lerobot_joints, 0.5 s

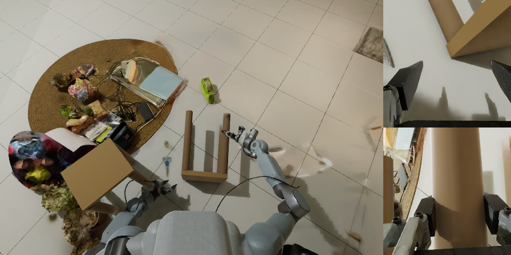R joints -31 49 -17 62 98 -33 -7, 635 -211 205, 57 57 -60, -3 -71 -70, 44. L joints 88 -50 -9 -92 -44 8 20, 306 145 98, 54 -60 -58, -41 -80 44, 76. Camera 100 0 1458, 41 1 -91, 1 -100 -1
{"right_j1.pos": -30.8, "right_j2.pos": 48.9, "right_j3.pos": -16.6, "right_j4.pos": 62.5, "right_j5.pos": 97.9, "right_j6.pos": -32.9, "right_j7.pos": -6.6, "right_grip.pos": 43, "left_j1.pos": 88.2, "left_j2.pos": -50.3, "left_j3.pos": -8.8, "left_j4.pos": -91.9, "left_j5.pos": -43.7, "left_j6.pos": 8.0, "left_j7.pos": 19.7, "left_grip.pos": 75}

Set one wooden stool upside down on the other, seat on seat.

{"right_j1.pos": -31.1, "right_j2.pos": 48.7, "right_j3.pos": -16.6, "right_j4.pos": 62.7, "right_j5.pos": 97.8, "right_j6.pos": -32.6, "right_j7.pos": -7.0, "right_grip.pos": 0, "left_j1.pos": 88.2, "left_j2.pos": -50.3, "left_j3.pos": -8.8, "left_j4.pos": -91.9, "left_j5.pos": -43.7, "left_j6.pos": 8.0, "left_j7.pos": 19.7, "left_grip.pos": 75}
